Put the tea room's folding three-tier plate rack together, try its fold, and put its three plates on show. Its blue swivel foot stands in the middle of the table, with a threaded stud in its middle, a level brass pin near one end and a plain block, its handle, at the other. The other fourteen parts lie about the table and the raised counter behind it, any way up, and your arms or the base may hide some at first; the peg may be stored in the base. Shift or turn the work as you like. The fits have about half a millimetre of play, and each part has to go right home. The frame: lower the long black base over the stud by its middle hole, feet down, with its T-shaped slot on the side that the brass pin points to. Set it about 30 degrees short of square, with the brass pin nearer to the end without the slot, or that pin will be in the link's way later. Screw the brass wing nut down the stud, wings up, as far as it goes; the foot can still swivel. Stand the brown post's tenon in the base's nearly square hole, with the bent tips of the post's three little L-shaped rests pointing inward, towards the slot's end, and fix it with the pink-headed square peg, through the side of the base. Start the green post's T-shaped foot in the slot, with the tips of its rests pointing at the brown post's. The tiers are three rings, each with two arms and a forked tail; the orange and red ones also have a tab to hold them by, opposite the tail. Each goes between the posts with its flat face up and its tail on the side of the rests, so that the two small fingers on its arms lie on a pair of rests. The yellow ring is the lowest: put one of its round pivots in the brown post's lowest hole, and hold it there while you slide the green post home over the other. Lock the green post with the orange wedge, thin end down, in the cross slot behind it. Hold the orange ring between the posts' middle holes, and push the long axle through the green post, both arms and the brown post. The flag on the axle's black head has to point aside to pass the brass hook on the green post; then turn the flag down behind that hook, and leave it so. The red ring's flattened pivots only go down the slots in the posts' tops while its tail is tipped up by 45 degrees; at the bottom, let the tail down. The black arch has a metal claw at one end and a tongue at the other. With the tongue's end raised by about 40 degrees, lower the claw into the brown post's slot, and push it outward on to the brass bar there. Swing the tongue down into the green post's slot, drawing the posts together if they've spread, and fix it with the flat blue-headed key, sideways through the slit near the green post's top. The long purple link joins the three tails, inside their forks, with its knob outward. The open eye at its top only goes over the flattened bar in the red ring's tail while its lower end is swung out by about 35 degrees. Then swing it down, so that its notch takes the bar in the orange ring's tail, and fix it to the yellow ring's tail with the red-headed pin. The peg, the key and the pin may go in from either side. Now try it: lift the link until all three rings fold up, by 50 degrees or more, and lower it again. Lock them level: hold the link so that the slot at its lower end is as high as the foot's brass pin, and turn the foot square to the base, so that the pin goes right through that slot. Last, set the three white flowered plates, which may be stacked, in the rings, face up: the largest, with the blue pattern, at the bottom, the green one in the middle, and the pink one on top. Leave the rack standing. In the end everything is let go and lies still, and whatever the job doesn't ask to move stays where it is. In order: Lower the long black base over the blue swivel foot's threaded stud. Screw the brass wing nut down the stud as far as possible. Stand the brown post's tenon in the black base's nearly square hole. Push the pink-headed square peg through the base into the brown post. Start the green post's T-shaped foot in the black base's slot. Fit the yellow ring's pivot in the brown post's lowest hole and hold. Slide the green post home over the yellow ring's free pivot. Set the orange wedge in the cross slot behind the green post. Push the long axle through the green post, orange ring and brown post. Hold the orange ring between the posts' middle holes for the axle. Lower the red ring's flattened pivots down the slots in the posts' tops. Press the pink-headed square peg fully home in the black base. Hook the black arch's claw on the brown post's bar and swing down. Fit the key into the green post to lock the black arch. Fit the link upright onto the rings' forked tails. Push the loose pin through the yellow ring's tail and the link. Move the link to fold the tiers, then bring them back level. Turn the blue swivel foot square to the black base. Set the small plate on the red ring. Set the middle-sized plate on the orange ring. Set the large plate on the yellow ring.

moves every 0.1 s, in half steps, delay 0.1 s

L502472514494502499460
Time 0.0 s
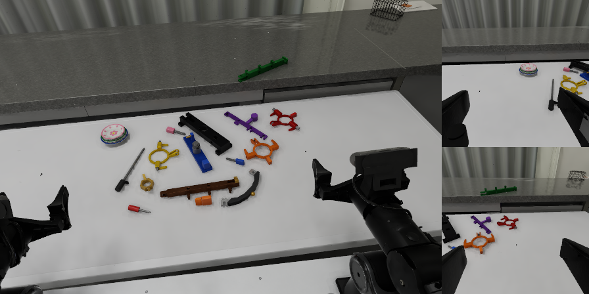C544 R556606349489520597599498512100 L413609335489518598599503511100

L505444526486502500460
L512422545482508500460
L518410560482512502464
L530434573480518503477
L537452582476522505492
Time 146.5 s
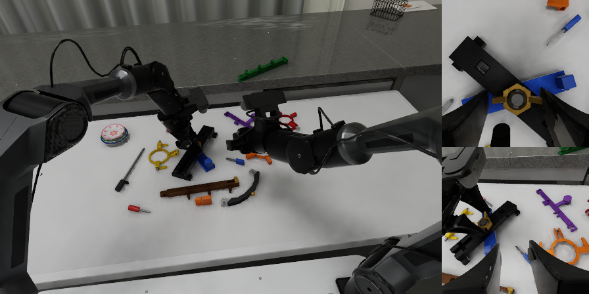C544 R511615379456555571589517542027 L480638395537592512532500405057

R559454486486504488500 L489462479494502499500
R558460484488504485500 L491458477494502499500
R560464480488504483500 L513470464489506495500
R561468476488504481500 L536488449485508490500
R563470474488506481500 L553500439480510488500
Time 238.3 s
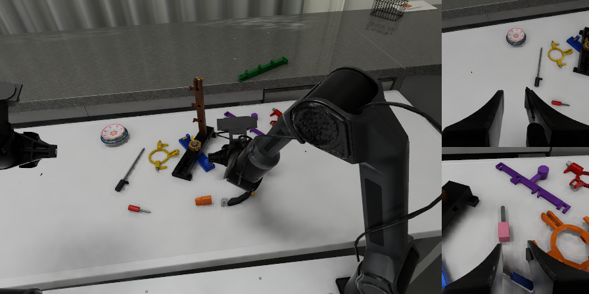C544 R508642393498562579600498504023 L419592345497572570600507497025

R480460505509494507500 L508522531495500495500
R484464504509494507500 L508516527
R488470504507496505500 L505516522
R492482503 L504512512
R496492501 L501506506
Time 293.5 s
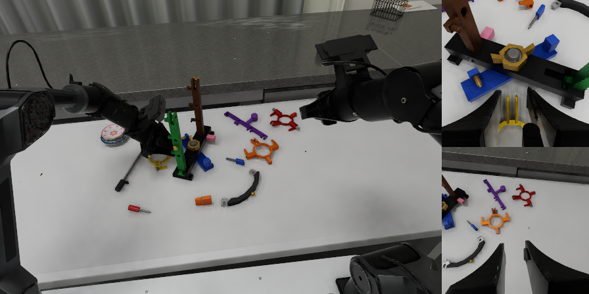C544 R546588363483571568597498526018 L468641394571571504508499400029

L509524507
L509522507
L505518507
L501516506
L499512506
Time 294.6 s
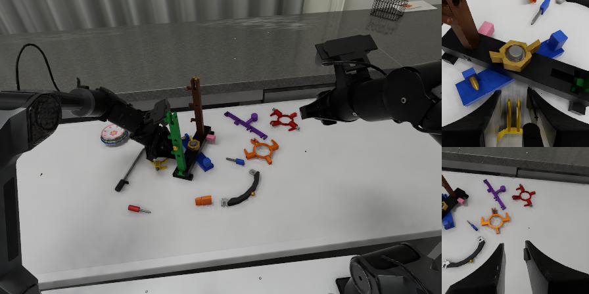C544 R546588363483571568597498526018 L469645394570571505508499400029

hold
L500500502500502500471
L500498502500502500471
L500498500500502500486
L500498498500502500487
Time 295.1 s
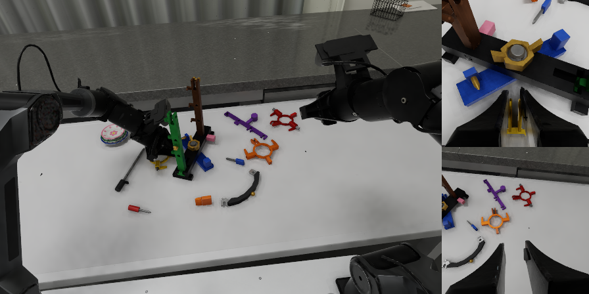C544 R546588363483571568597498526018 L469645395570571505508499400013

L500498498500500500487
L500498498500502500487
hold
hold
hold
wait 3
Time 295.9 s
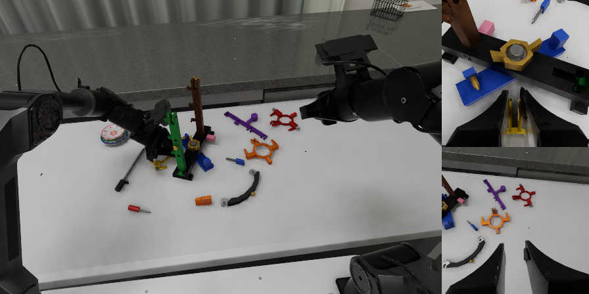C544 R546588363483571568597498526018 L469645394570572505508499400013

hold
R473490510502502516540
R448480517506502533540
R430470523506504546530
R424466524507504552511
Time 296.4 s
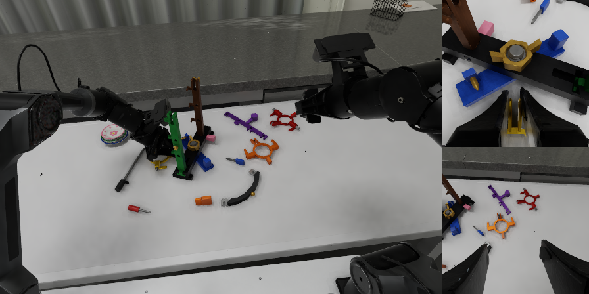C544 R542586365478568570597506525057 L469645394570571504508499400014

R426464520505504554500
R428458519505504554500
R430456517503504554500
R431456515501504554500
R435452514499504555500 L499476506500496500490
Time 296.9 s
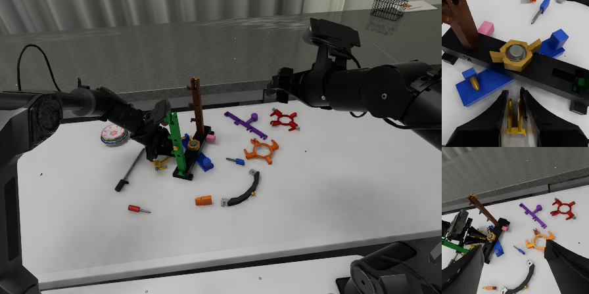C544 R527581370457555572589541521064 L469645394570571504508499400014

R437446514499504555500 L498454512500494498490
R445444511500504550500 L497430523498486496490
R451446508502504548500 L498416533499480494490
R459452507503502540500 L496422533497478494490
R463452507503502538500 L493424539497474492490
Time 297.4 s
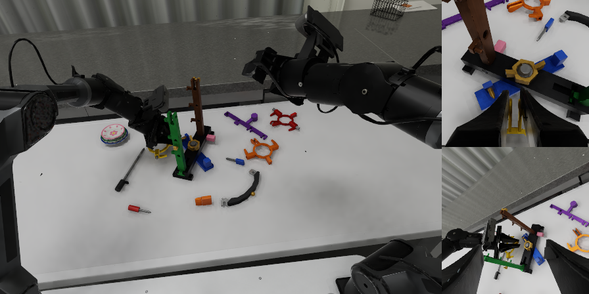C544 R517575373446542573574566516064 L470635398571570508513498401014

R464454505501502536500 L492424543497470490490
R464450505501502538500 L492418549498466488490
R476458501502502528500 L493438537501474490490
R476456501504502528500 L493434539500472488490
R474452501502502532500 L494426547500468486490
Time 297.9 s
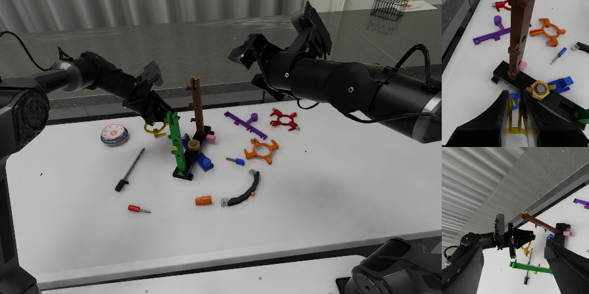C544 R510570375440532573557581512064 L469622405572567518529495405014

R470448504502502534500 L493416553500464484490
R470444504503502536500 L493406555501462480490
R468442504503502538500 L491404556501460478490
R472444502503502538500 L491408554501462478490
R472444502503502538500 L491404552501462476490
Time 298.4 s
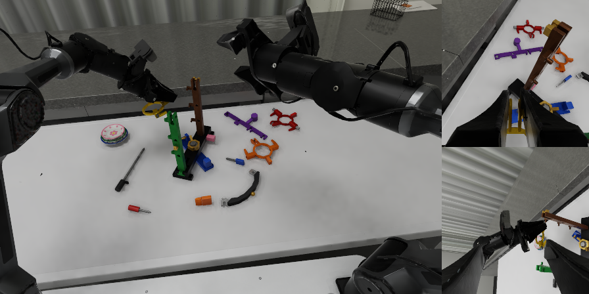C544 R503565377436520574538592508064 L468608412573561529546487412014

R472440502501502538500 L488398550501460474490
R476442499503502536500 L488398548503462475490
R476440499503502536500 L489392542503462473490
R476440499503504538500 L491386538501460474490
R478442499503502536500 L490388534501460474490
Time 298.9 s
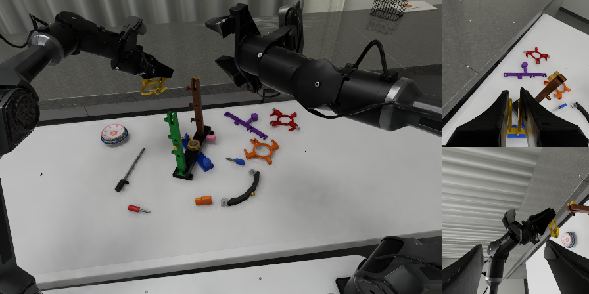C544 R497559379435509575518598504064 L467595417574555539558478421014

R477440497505502536500 L491384527501460474490
R477440497505502536500 L493382521499460476490
R477440495507502535500 L492384519499460476490
R477438493507502535500 L494382513499460476490
R475436491507502537500 L495382507501460476490
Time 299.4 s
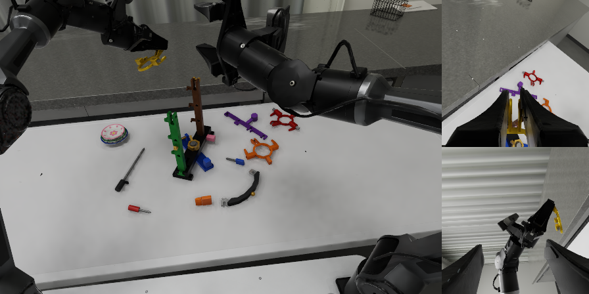C544 R491553381438494578492600501064 L467576417571550550569463438014

R475436491509502535500 L497382504501460476490
R474434489509504537500 L496382501503458475490
R472432487511504537500 L494380499503458473490
R474432485513502535500 L494384499505458473490
R473434481513502535500 L492382497507458473490
